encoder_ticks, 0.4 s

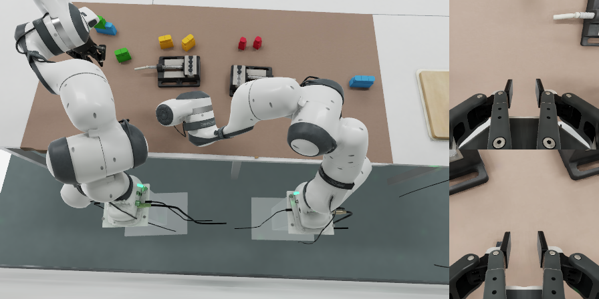R joints 42 21 26 -112 -52 117 117, 352 89 66, 54 -24 -81, -33 -94 6, 34. L joints 54 -35 -40 -132 -23 103 24, 417 475 244, 0 0 -100, 8 -100 0, 35. Camera -206 -27 1177, 31 0 -95, 4 -100 1
2526,2282,2338,771,1452,3378,3377,34,2668,1646,1588,551,1785,3223,2322,35

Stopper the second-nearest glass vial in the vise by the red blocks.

2599,2358,2313,834,1353,3333,3486,34,2668,1646,1588,551,1785,3223,2322,34
